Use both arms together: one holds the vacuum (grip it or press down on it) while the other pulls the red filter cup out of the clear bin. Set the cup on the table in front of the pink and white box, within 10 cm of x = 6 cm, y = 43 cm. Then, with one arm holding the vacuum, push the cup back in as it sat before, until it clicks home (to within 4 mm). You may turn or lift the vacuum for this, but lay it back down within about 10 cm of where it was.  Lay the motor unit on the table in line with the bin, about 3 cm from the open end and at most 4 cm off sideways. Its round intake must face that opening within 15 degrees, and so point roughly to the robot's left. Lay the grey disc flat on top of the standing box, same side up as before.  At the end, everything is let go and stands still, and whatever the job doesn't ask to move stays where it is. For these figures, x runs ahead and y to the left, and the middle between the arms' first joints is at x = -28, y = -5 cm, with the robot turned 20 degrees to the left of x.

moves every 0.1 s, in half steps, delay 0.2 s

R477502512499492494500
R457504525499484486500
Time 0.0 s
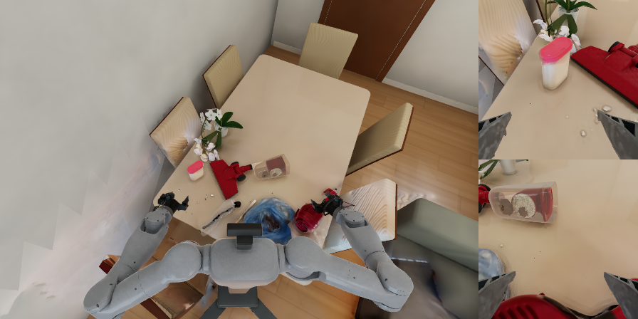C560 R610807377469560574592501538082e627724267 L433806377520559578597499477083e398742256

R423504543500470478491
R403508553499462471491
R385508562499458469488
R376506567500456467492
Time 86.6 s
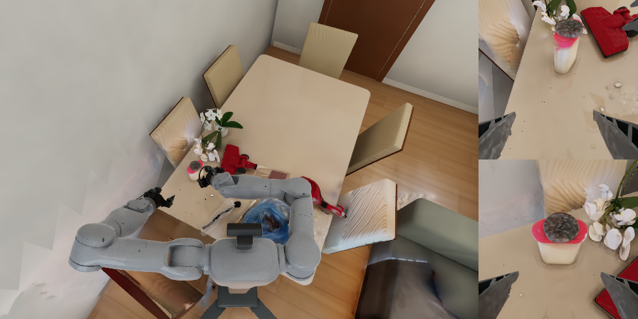C560 R462803405455569556577499563076e569749356 L417805378527570566593499462074e398695290

R500496502
hold
hold
hold
hold
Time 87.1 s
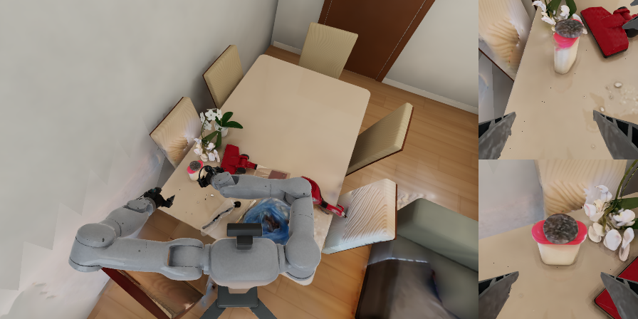C560 R462802405454569556577499563076e569748356 L417805378527570566593499462074e398695290

hold
hold
hold
hold
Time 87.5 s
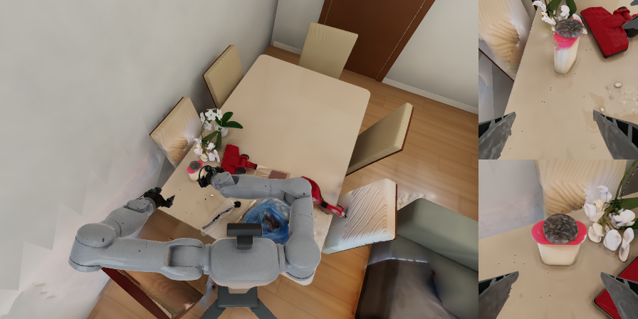C560 R462802406454569556577499563076e569748356 L417805378527570566593499462074e398695290

hold
hold
hold
hold
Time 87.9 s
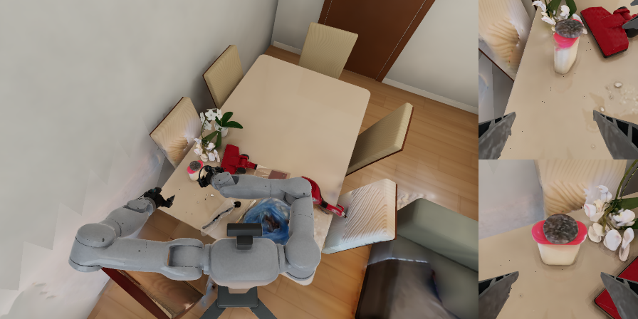C560 R462802406454569556577499563076e569748356 L417805378527570566593499462074e398695290

hold
hold
hold
hold
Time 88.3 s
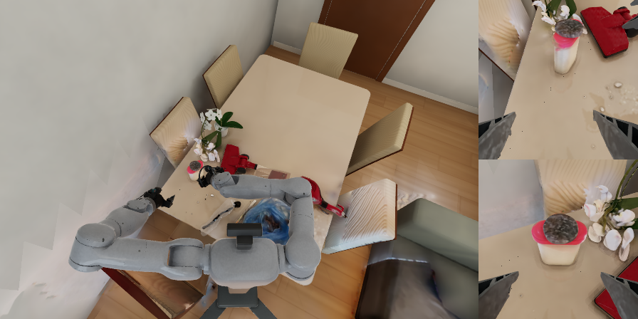C560 R462802406454569556577499563076e569748356 L417805378527570566593499462074e398695290

done
